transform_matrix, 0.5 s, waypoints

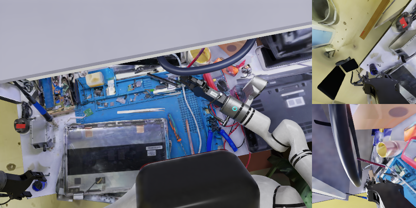R 320 -101 106, 69 72 -8, -11 -1 -99, 24. L 96 407 54, -28 -22 -94, 58 -81 2, 57. Camera 147 22 850, 15 -3 -99, -19 -98 0
right matrix: 0.714 -0.106 0.692 0.320 -0.697 -0.009 0.717 -0.101 -0.070 -0.994 -0.080 0.106; gripper: 0.024
left matrix: 0.763 0.585 -0.276 0.096 0.542 -0.811 -0.219 0.407 -0.352 0.017 -0.936 0.054; gripper: 0.057

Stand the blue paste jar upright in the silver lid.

right matrix: 0.713 -0.107 0.693 0.320 -0.697 -0.007 0.717 -0.101 -0.072 -0.994 -0.080 0.106
left matrix: 0.749 0.604 -0.272 0.095 0.560 -0.797 -0.227 0.405 -0.354 0.018 -0.935 0.029; gripper: 0.058
